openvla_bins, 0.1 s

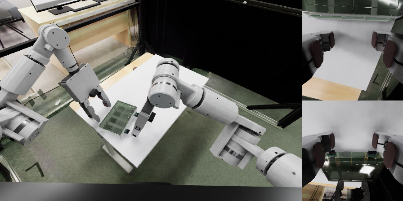R -65 141 776, -26 53 81, -41 70 -58, 101. L -282 68 835, 21 70 69, -38 71 -60, 101. Base. Head 0 50. Camera 717, 1 -64 -77

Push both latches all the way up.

125 127 130 128 128 128 255 128 128 128 128 128 128 253 128 128 128 128 128
